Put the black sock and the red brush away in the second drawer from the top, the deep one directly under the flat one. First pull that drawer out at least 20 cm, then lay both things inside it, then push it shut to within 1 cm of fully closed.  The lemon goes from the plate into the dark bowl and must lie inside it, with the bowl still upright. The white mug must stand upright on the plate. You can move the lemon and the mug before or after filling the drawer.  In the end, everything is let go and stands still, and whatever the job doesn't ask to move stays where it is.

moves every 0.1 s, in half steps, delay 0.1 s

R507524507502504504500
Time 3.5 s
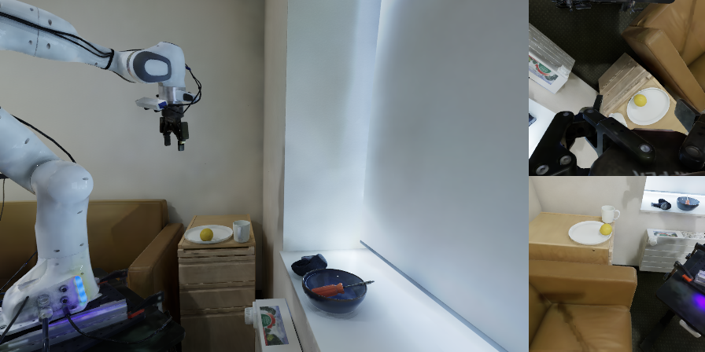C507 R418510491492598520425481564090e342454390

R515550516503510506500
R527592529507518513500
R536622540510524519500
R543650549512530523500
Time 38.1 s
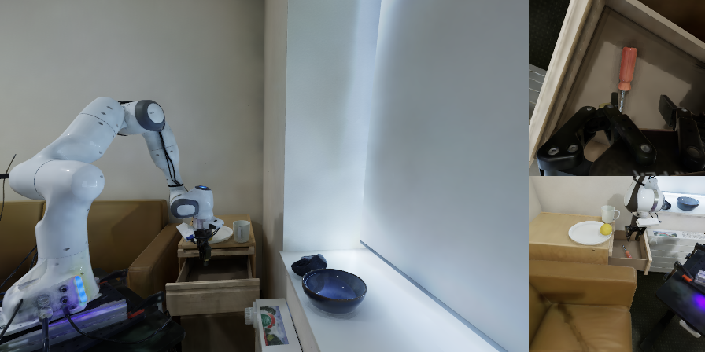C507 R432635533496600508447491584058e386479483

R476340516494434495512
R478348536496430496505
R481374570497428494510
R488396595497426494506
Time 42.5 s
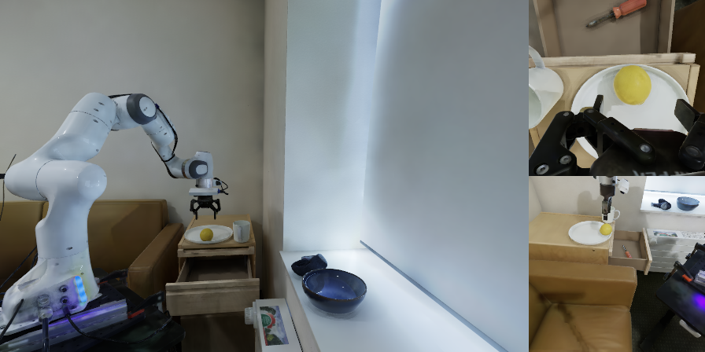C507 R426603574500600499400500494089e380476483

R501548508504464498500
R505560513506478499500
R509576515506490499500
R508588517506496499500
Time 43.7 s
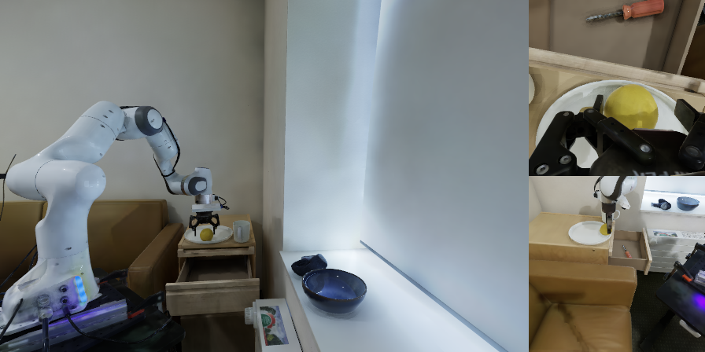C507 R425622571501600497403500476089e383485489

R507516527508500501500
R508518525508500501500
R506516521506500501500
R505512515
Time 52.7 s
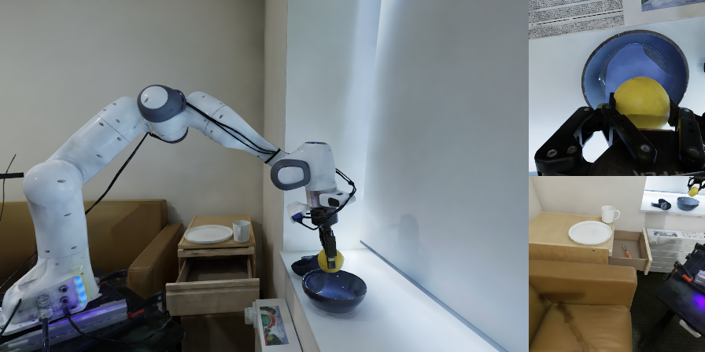C507 R549589431514599498507501600061e429483445

R496496500
R496496500
R496496500
R496496500
R496496500
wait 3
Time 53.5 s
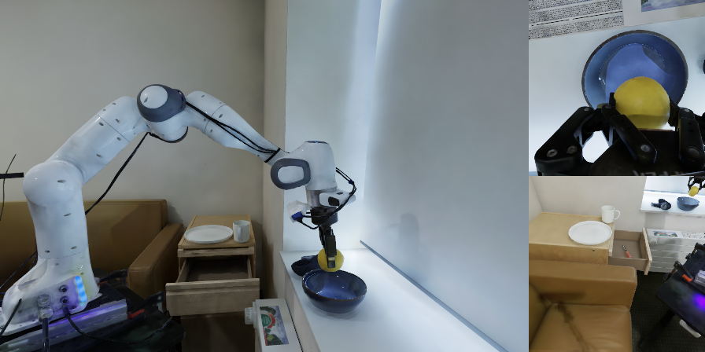C507 R549588431514599498507501600061e428482445

hold
R496502500
R502518500
R510532501
R516556500
R524578502
R528596501
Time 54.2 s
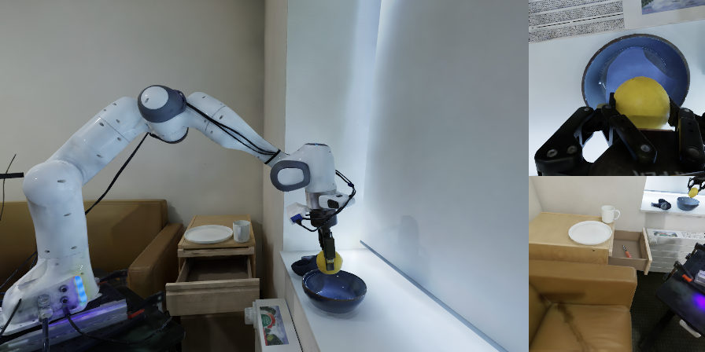C507 R547591430512599498507501600061e429484445

R534602501
R536594502503498494490
R536584504503500492490
R538562506505498492490
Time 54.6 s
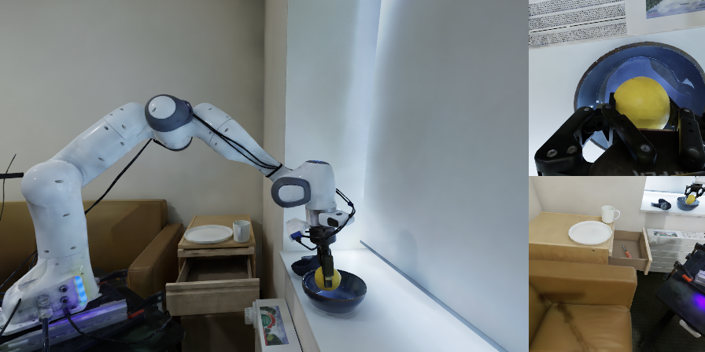C507 R547604430510599497507503600061e433489446

R536546506505498490490
R535530508505498490490
R533520507505498492490
R531514507505498492490
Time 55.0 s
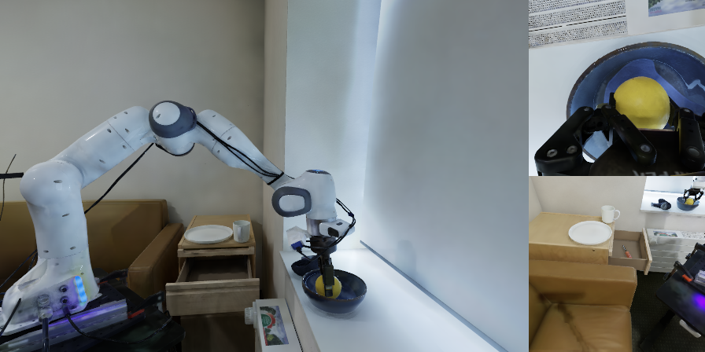C507 R547609430510599496507503600061e434493446

R529514507505498492490
R528514505505498492490
R528516505505498492490
R524514502503498494490
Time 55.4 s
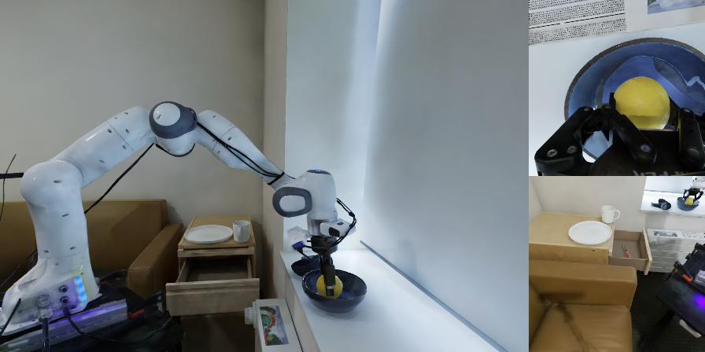C507 R549609430511599497507502600061e435494445

R518512502
R512506501
R506502503
hold
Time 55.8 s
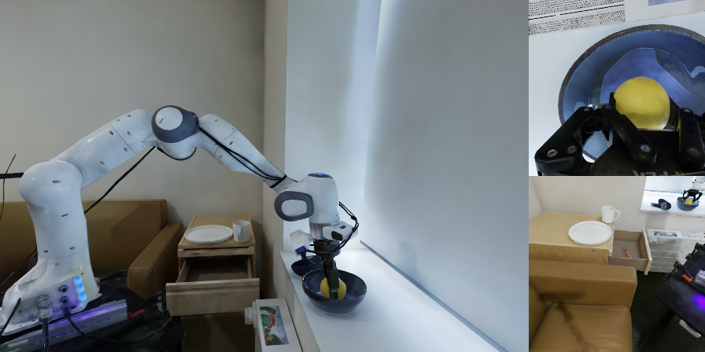C507 R551611430513599498506501600061e436496445

R498496502
R496496500
R496498500
R496498500
R496498500
R496498500
R496498500
R496498500
R496498500
R496498500
R496498500
R496498500
R496498500
R496498500
R496498500500500500529
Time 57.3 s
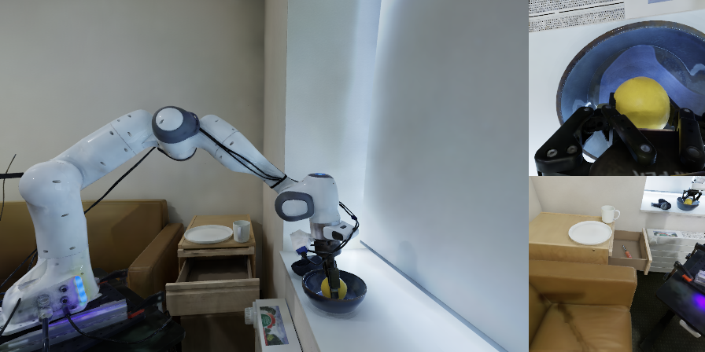C507 R552611431513599498506501600061e436497445

R496498500500500500529
R496498500500500500529
R496498500500500500521
R496502500500500500512
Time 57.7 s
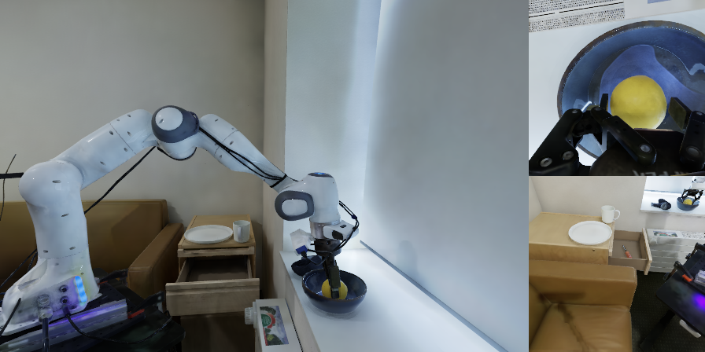C507 R552611430514599498506501600083e436496445

R496504500
R498506500
R500504502
hold
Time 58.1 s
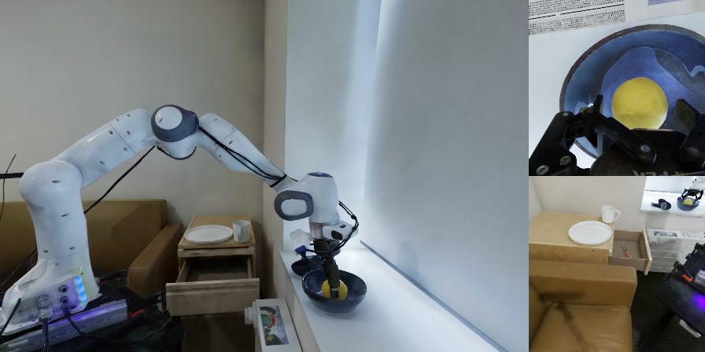C507 R551611430513599499506501600090e436496445

hold
hold
hold
hold
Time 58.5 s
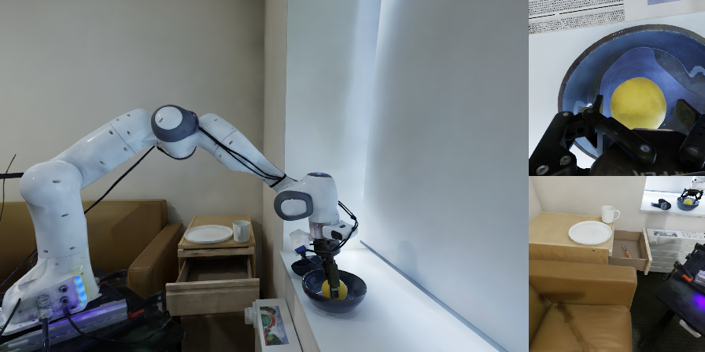C507 R551611431513599498506501600090e436495445

R500476500500486500500
R500452500502472500500
R500422502502456500500
R496400504504446500500
R488394515504440502500
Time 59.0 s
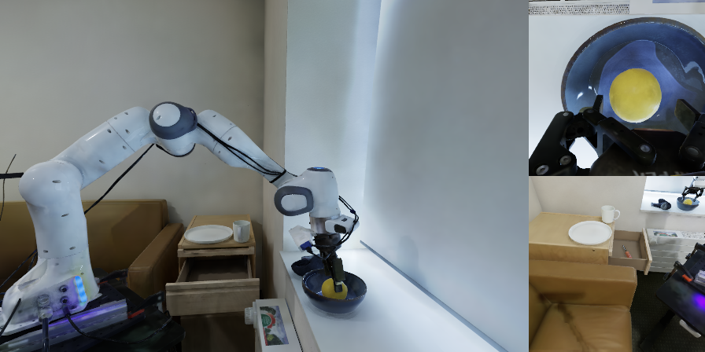C507 R553605431516599500491501600090e435493444

R481394526503438506500
R477412550501438506500
R475432568501436506500
R475464584499436506500
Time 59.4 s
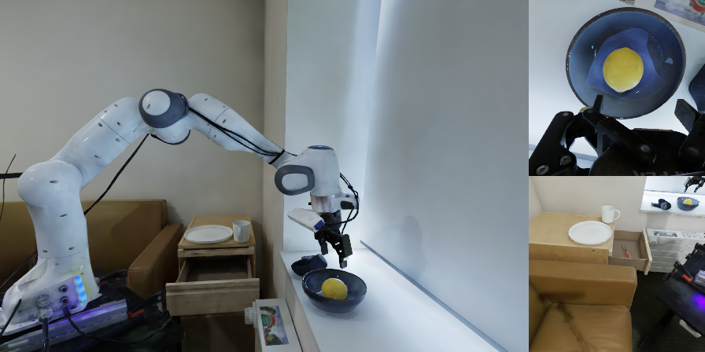C507 R553590437516598507461500592090e431485441

R475486588499436506500
R479504588499436506500
R483512585498436504500
R490512583498436504500
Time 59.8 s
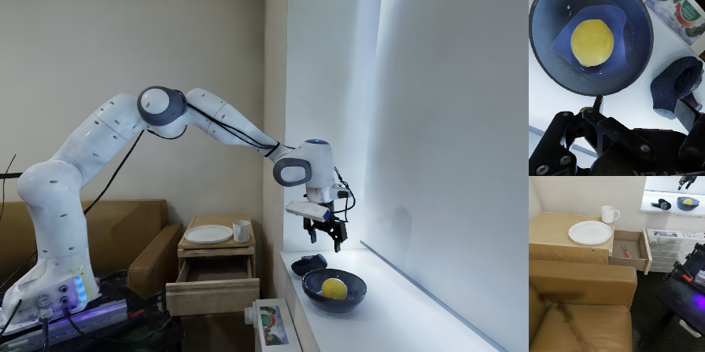C507 R550587453513598514433498574090e429482442

R494512584498436504500
R500514582498438504500
R504518581498438502500
R508522579498438502500
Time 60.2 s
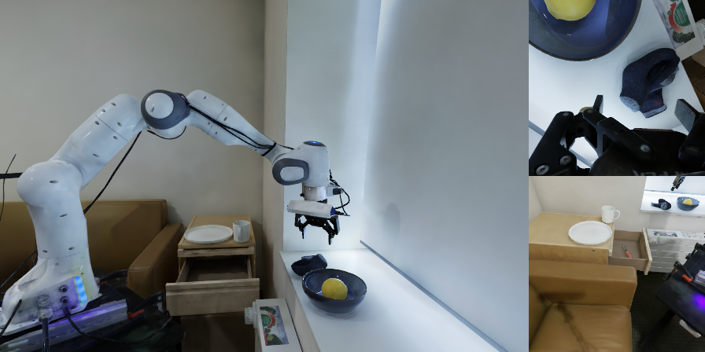C507 R547589470508598518412498548090e430484444

R510526579498436502500
R512526580498438502500
R512526580496438502500
R516522564496448502500
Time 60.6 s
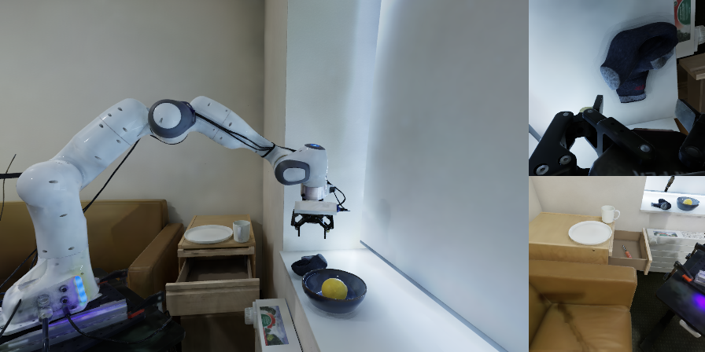C507 R545591485503598521402499517090e432489446

R517520548496458502500
R518516520496474502500
R518512500496486502500
R517510488494492503500
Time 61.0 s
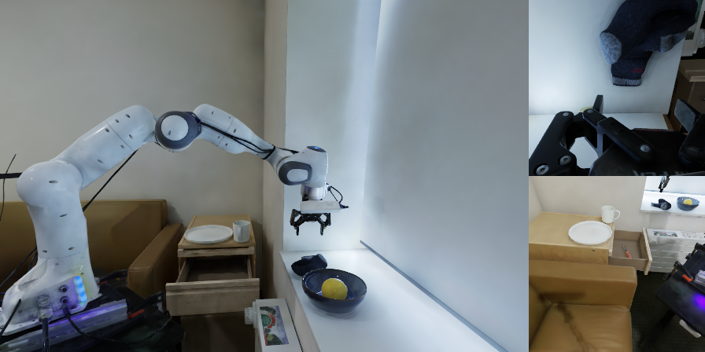C507 R545593495499598522400500497090e434495449

R514506483494496503500
R514506483496498504500
R512506483496498504500
R513504487
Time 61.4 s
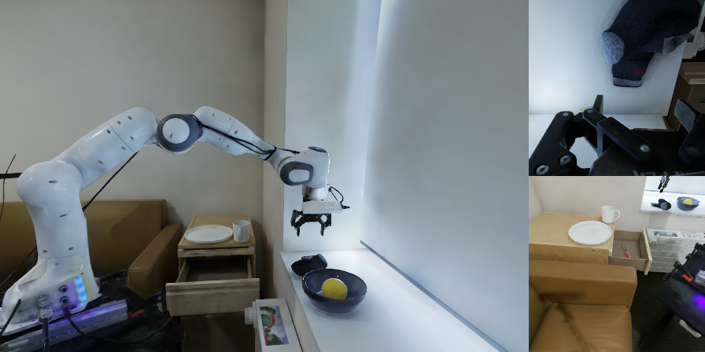C507 R545594494498598521400499495090e435497449

R513498495
R512492503
R507490507
R503492506
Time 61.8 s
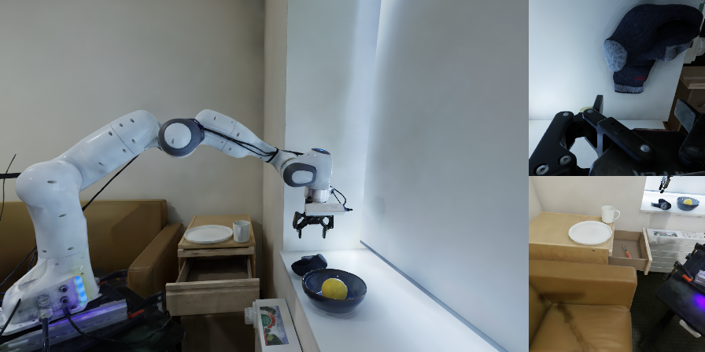C507 R546595493497598520400498494090e436499448

R500496502
hold
R496502498
R496502498
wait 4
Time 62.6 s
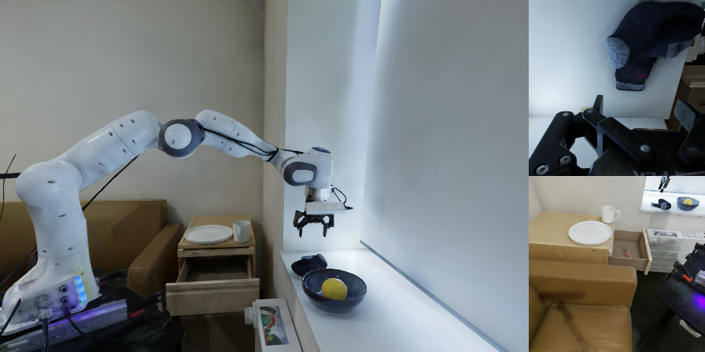C507 R547594493497598520400498494090e437500448

hold
hold
hold
hold
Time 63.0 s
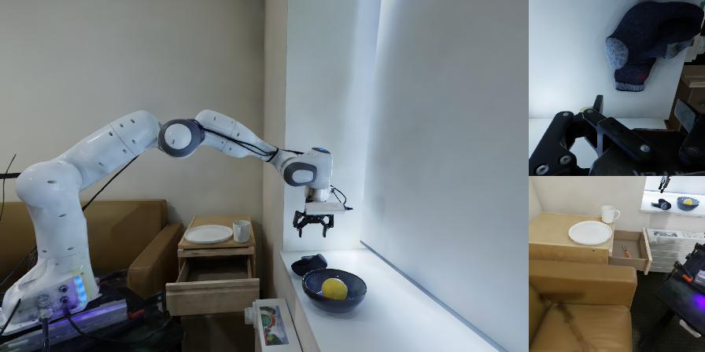C507 R547594493497598520400498494090e437500448

hold
R500496500
R501514506
R501532510
R504558519
R507582529
R511600533
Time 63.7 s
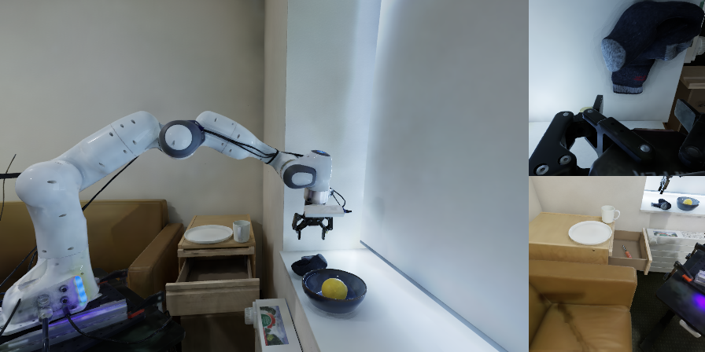C507 R545598493496598519400497494090e437501448

R513606535
R519596532
R521584530
R523562526503502494500
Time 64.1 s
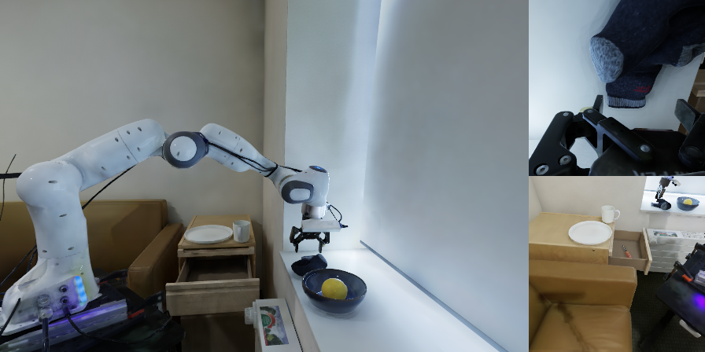C507 R544612496495598518400496494090e438509450

R524544523503502494500
R522526520503500494500
R522514518
R520508516
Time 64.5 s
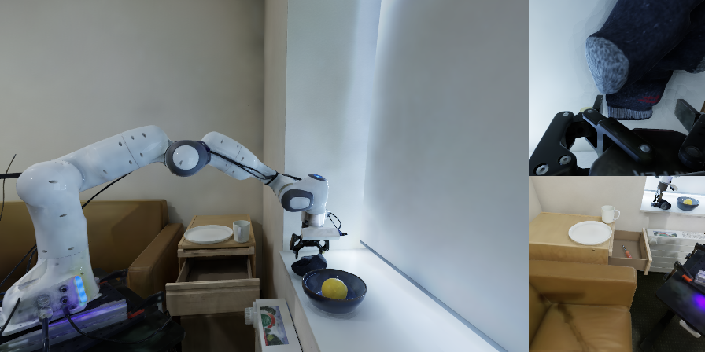C507 R544619497495598518400496494090e439514451

R519506514
R517506514
R515508514
R513508511
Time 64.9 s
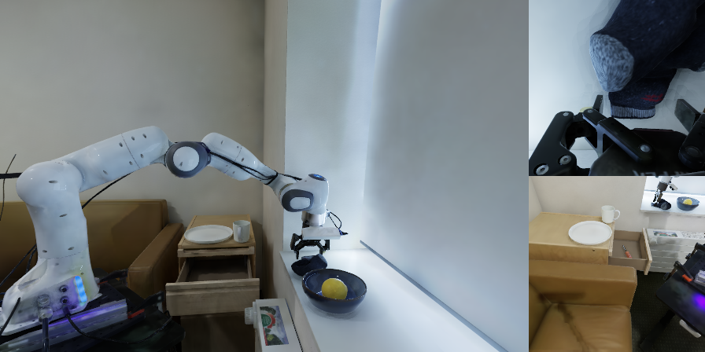C507 R545619498496598518400497494090e439515451

R511504511
R509500509
R506496505
R504496502
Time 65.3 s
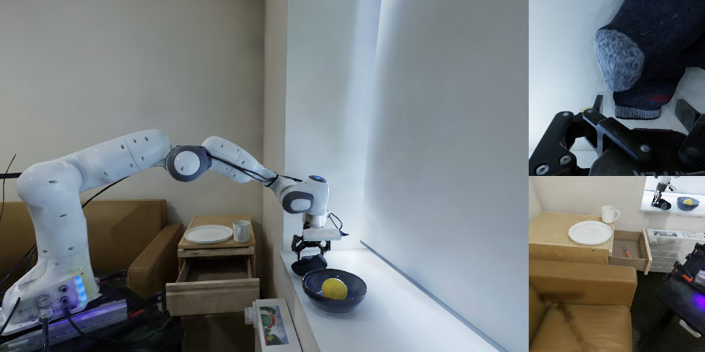C507 R546620499497598519400498494090e440518451

hold
hold
hold
hold
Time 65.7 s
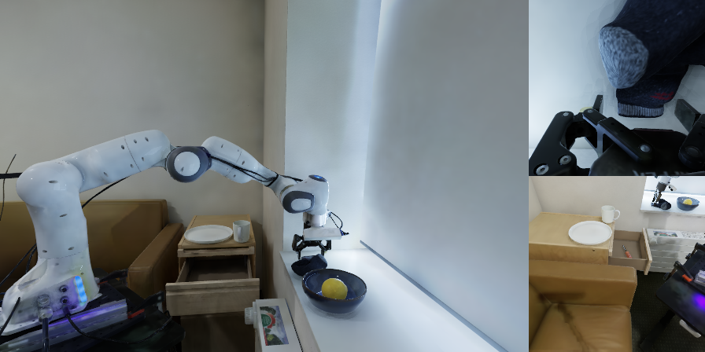C507 R547619499498598519400499494090e440518451

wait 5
R496500498
R496500498
R496500498
R496500498
R496500498
R496500498500500502460
R498498498500500500460
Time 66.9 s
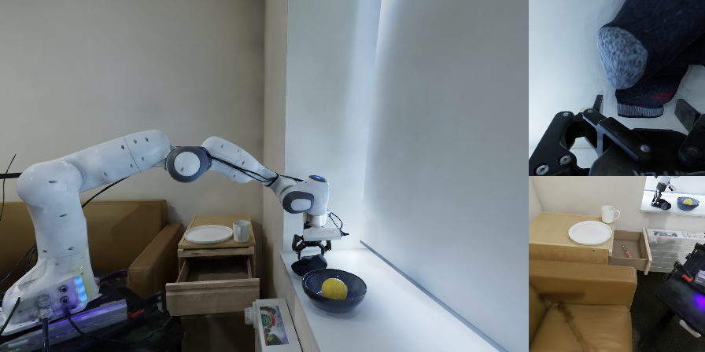C507 R547620499498598519400499495088e440518451

R498498498500500500460
R498498500500500500460
R498496500500500500460
R498500498500500500460
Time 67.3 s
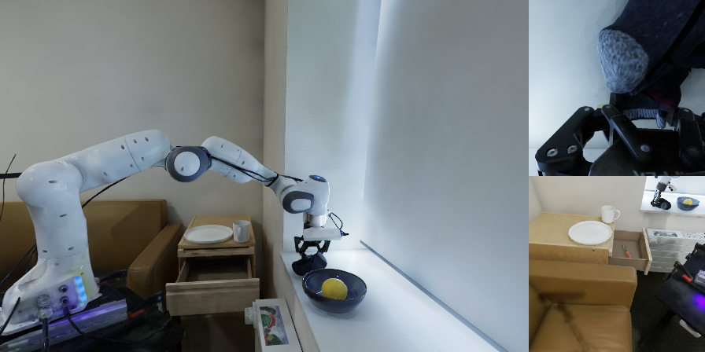C507 R547619499498598520400499495060e440518451

R498502498500500500460
R498500498500500500460
hold
hold
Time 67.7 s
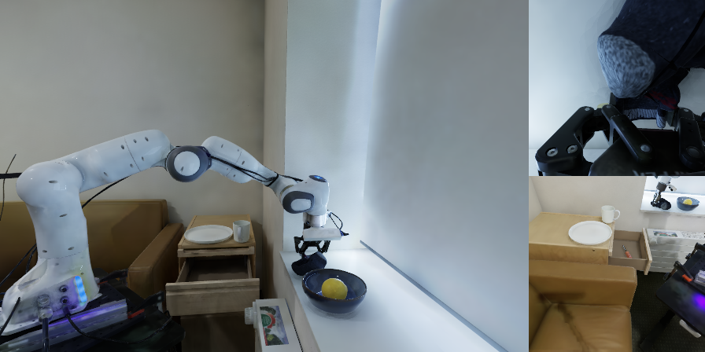C507 R547619499497598520400498495060e440518451

hold
hold
hold
hold
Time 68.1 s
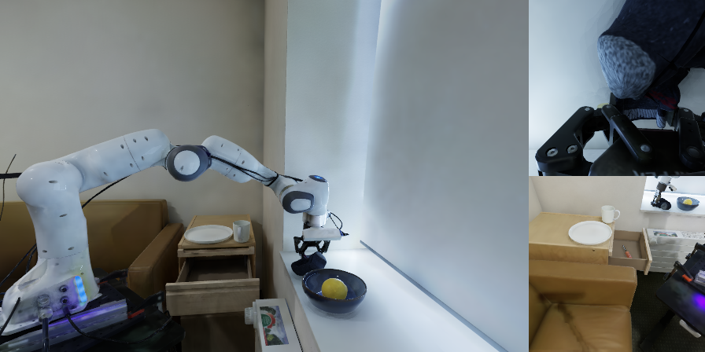C507 R547619499497598520400498495060e440517451

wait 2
R502482496500506500490
R503466490498512500490
R504430478498526502490
R503398468496538504490
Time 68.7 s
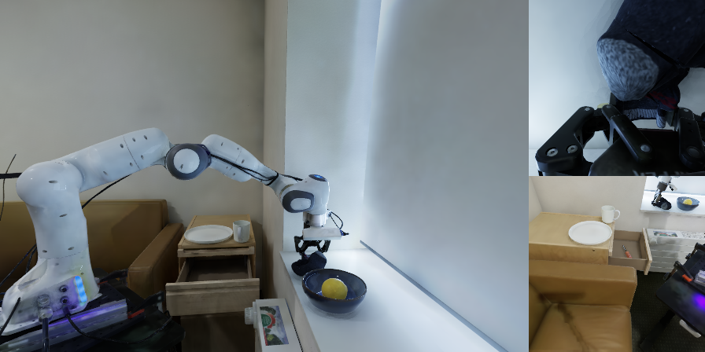C507 R547618498498598520400498498060e439515451

R481364468496552504490
R455346471495560506490
R401374500493564507490
R357408526493566507490
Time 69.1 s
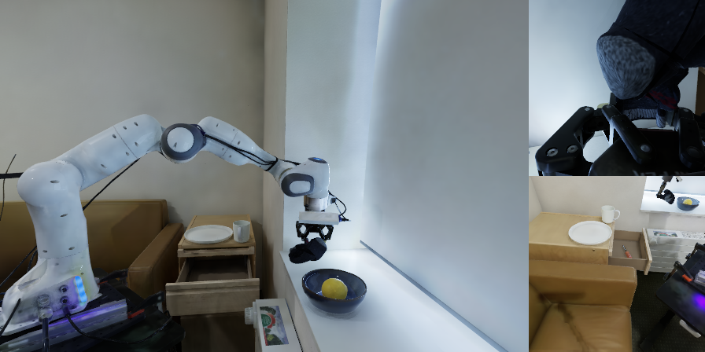C507 R548600493502598518402498522060e435500451

R324454549493568507490
R307486559493568507490
R303502559493568507490
R310504555493568505490
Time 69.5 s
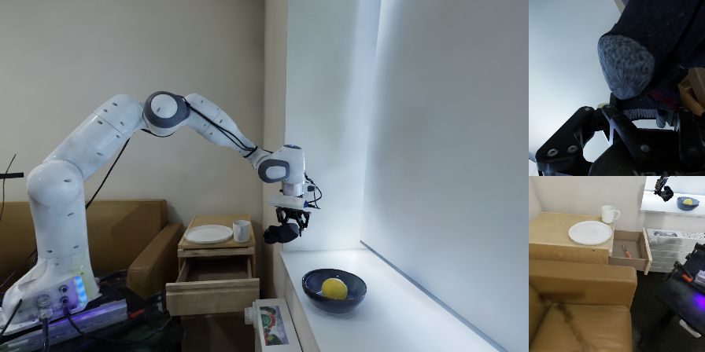C507 R526593501504599514415496552059e420480457

R321506558496568504490
R331510561496568504490
R340520568496568504490
R350528573494568501490
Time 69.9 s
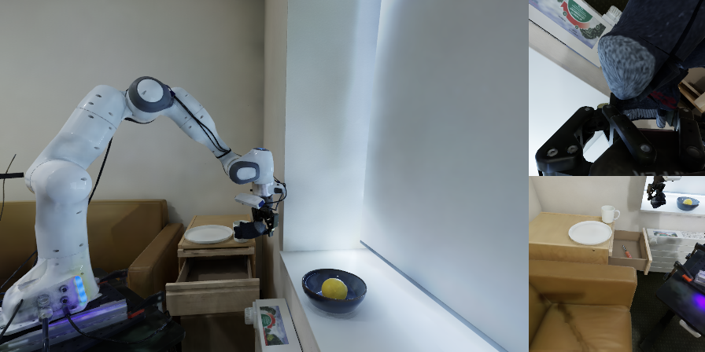C507 R499596511505599510438495578059e405470463

R364548577494566501490
R375562580494566501490e448514553
R398590574494552499490
R422614573494540497490
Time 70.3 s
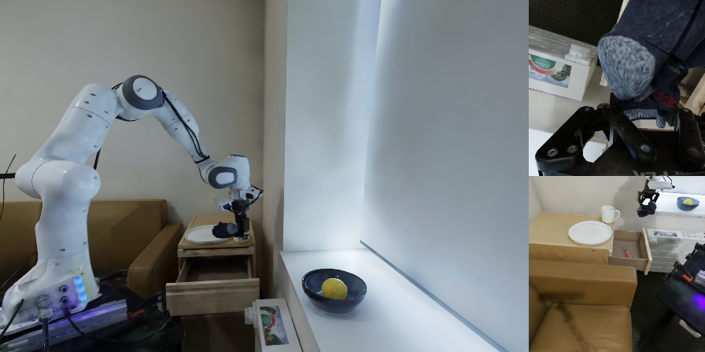C507 R476604522504600506466496594059e395468469

R453646566496524498490
R474668562498514498490
R496682558498508498490
R512688561
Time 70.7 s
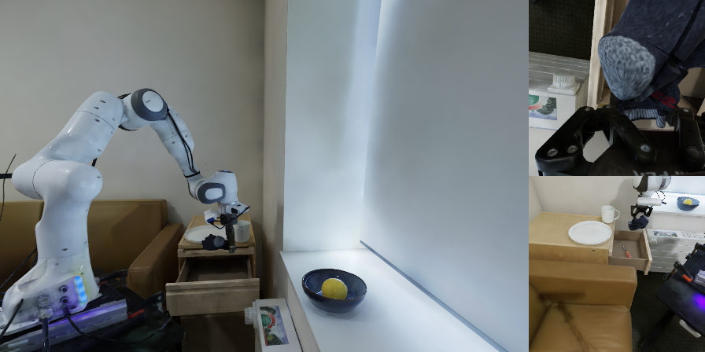C507 R464624527505600503478499598059e394477478

R520686564
R521684566
R520662562
R518640560506502499490
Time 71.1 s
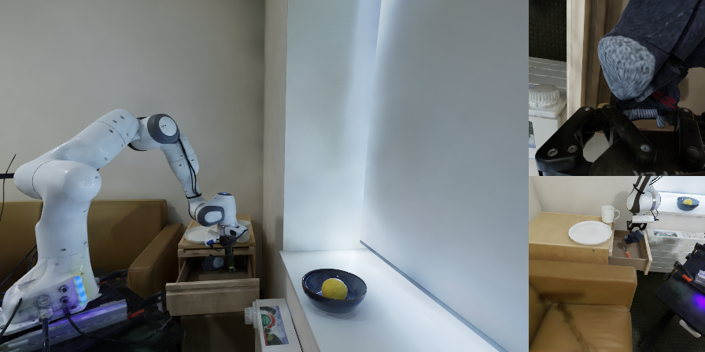C507 R463648530506600500479501598059e399495487

R518618556506502499490
R519602552506504501490
R517582548506504501490
R515568546506504501490
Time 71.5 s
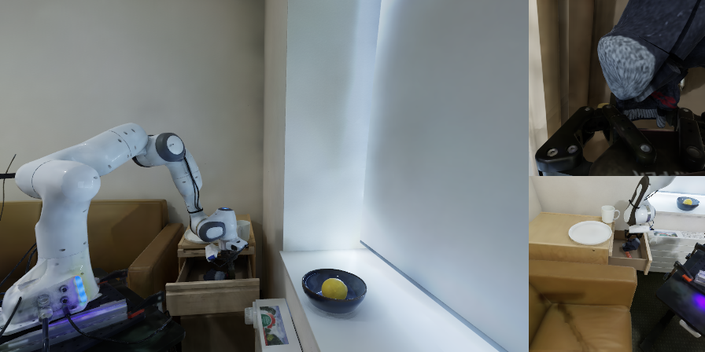C507 R464664532507600500479501598059e403510491

R512548543506504501490
R508532541506502501490
R506522539506502503490
R504516537506502503490
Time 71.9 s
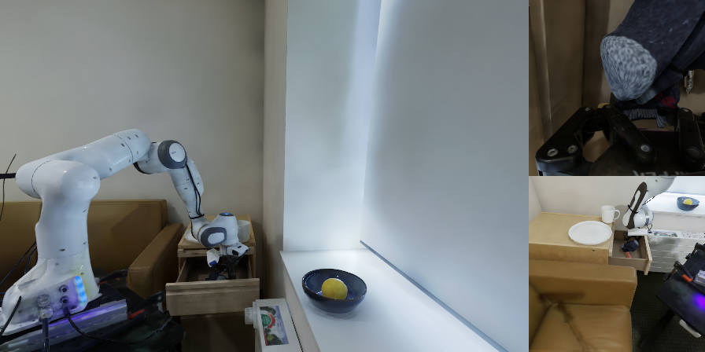C507 R465669533507600500479501598059e404516492

R503516534506504503490
R501516532506502503490
R501516528
R504510522
